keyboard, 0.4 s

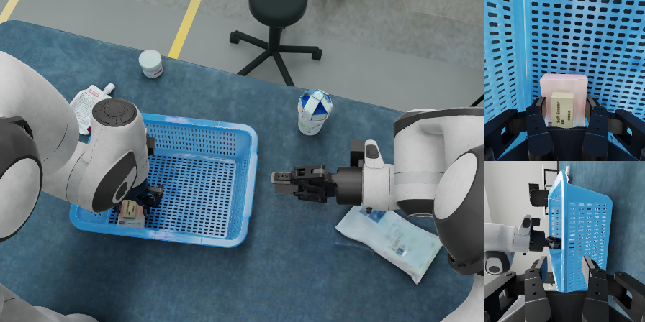R 79 918 371, -97 19 12, 19 98 -2, 44. L -232 1005 350, -10 98 -15, 99 9 -4, 46. Camera 1033, 0 91 42, 100 0 0

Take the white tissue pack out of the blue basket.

L> r16 x40
